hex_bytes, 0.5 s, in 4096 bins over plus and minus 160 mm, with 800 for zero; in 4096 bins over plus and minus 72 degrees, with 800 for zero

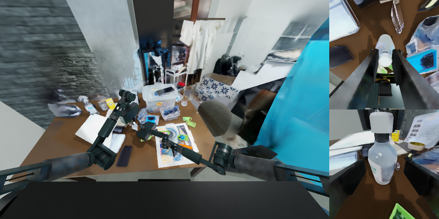R -234 662 451, -86 25 44, 46 1 89, 66. L -252 602 457, -1 100 0, 45 1 89, 21. Base. Camera 721, 0 70 71, 100 0 0

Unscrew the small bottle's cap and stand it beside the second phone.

7D88C321980979180E2C064F59C71B7FF7FB6FEE35800800800
